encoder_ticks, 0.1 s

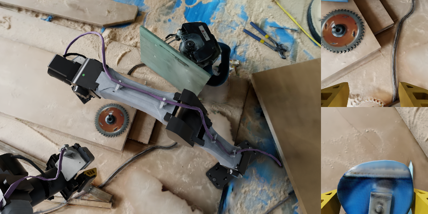R joints 28 136 131 -64 12 24, 497 14 113, 41 -2 -91, 2 -100 2, 68. L joints 9 92 77 -78 37 95, 282 156 178, 5 -60 -80, -99 -10 1, 47. Camera 149 -9 770, 22 -16 -96, -61 -79 -1
2362,3596,3541,1320,2180,2325,68,2153,3099,2921,1161,2471,3126,47

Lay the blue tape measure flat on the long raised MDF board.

2367,3640,3565,1343,2148,2288,62,2153,3099,2921,1161,2471,3126,48
